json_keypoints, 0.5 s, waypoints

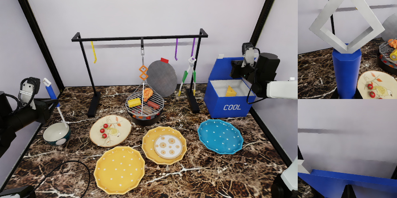R 533 -393 269, 98 16 -9, 16 -99 -1, 0. L 309 366 250, 90 -35 -24, -36 -93 0, 18. Camera -173 13 659, 76 -1 -65, -2 -100 -2
{"right": {"points": [415.4, -413.1, 280.3, 531.6, -383.5, 269.6, 534.9, -403.2, 269.3]}, "left": {"points": [200.4, 408.3, 279.5, 302.2, 348.9, 250.2, 315.8, 384.1, 250.2]}}

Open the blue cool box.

{"right": {"points": [463.7, -414.0, 283.7, 576.1, -382.5, 254.1, 579.8, -402.2, 254.0]}, "left": {"points": [200.3, 408.2, 279.7, 303.4, 352.1, 250.3, 314.4, 380.6, 250.4]}}
